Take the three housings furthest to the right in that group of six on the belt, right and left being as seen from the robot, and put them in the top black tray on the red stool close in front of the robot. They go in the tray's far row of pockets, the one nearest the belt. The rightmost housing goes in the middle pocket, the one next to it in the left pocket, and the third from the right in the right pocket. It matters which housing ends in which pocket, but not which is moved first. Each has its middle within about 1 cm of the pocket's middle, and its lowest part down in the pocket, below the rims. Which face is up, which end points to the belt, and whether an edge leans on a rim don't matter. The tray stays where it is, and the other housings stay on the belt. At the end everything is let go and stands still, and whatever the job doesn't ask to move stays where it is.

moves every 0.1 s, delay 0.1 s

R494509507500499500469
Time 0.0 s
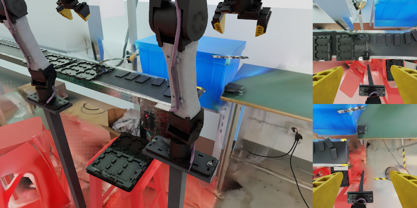C530 R565527411527587541585499447094 L412531505522589539587500451094

R487518515500499500469
R481526521501499500484
R479525524503500498500
R483521524505502497500
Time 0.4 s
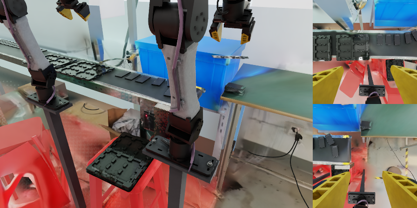C530 R559537417522589540588500452064 L412531505522589539587500451094

R485519525506502496500
R486519527506502496500
R486520527506502497500
R486520527506502497500
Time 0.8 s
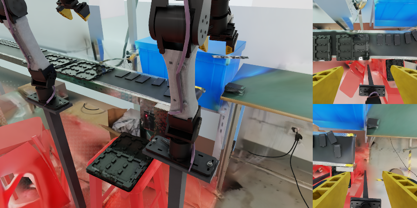C530 R551546424521589541589499455064 L412531505522589539587500451094

R486521528507502497500
R485521528507502497500
R485522529506502497500
R485522530506502498500
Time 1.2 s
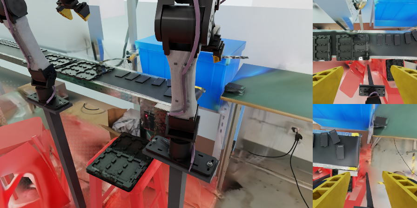C530 R544556431521587544590500457064 L412531505522589539587500451094

R486524531505501498500
R485526530505501498500
R485526531505501498500
R484525531506501498500
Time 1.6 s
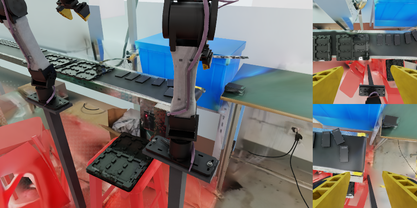C530 R538566439520587546592500460064 L412531505522589539587500451094

R484525531506501498500
R483525531506501498500
R483525531506501498500
R483525531505501498500
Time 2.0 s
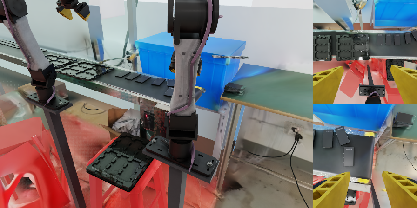C530 R531576447520586548593500463064 L412531505522589539587500451094

R484523530505502498500
R486520527505502498500
R490516522505502499500
R492512519504502499500
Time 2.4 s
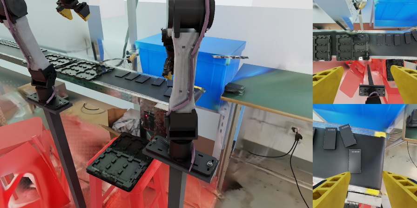C530 R525585455519585549593500464064 L412531505522589539587500451094

R494510516504503499500
R494510513503502498500
R495507512502502498500
R497505510502502499500
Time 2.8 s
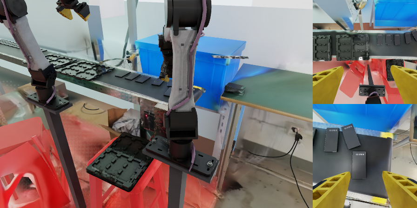C530 R522588458519584551593500464064 L412531505522589539587500451094

R498504509502502499500
R497503510502502499500
R496502511502502499500
R496503510
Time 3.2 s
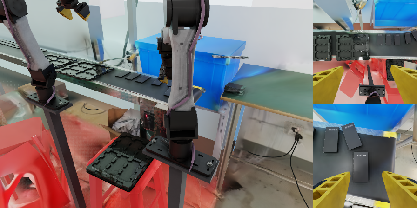C530 R521591459519584550593500464064 L412531505522589539587500451094

R498499510502502499500
R500495509503502498500
R501493509503502498500
R501493509503502498500
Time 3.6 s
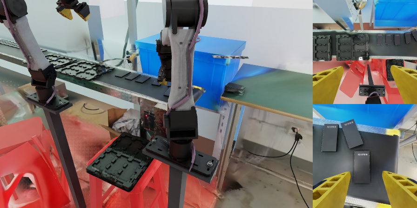C530 R521593460520584550593500463064 L412531505522589539587500451094

R500493508503501499500
R500494508503501499500
R500495506
R500497504
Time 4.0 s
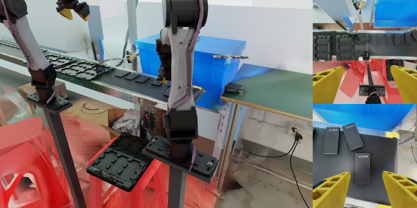C530 R521591461521583552593500463064 L412531505522589539587500451094

hold
hold
hold
hold
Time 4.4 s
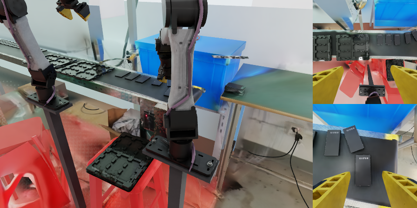C530 R521591462521583552593500462064 L412531505522589539587500451094

R498509502
R497516505
R497516505
R497516504
R498513503
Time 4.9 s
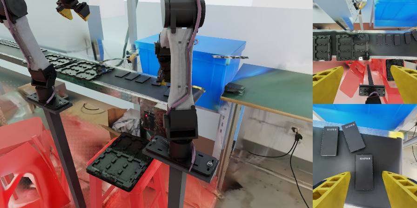C530 R520596463521583551593499463064 L412531505522589539587500451094

R498513503
R499514501
R499513498
R500512496
